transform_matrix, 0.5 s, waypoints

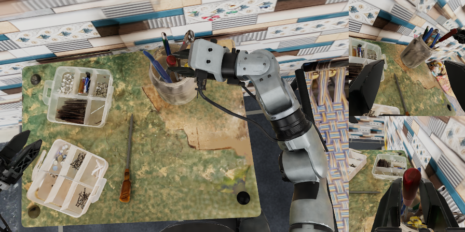R 403 36 261, 29 92 -28, 95 -25 17, 19. L 279 348 232, 76 -63 -16, -43 -67 60, 72. Camera 148 -9 848, 24 9 -97, -7 -99 -11
right matrix: -0.086 0.955 0.285 0.403 0.314 -0.246 0.917 0.036 0.945 0.168 -0.279 0.261; gripper: 0.019
left matrix: 0.484 -0.432 0.761 0.279 0.388 -0.674 -0.629 0.348 0.784 0.600 -0.159 0.232; gripper: 0.072

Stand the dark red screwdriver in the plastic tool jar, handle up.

right matrix: -0.071 0.957 0.281 0.408 0.324 -0.244 0.914 0.036 0.943 0.156 -0.293 0.226; gripper: 0.000
left matrix: 0.484 -0.433 0.760 0.279 0.387 -0.673 -0.630 0.347 0.785 0.599 -0.158 0.232
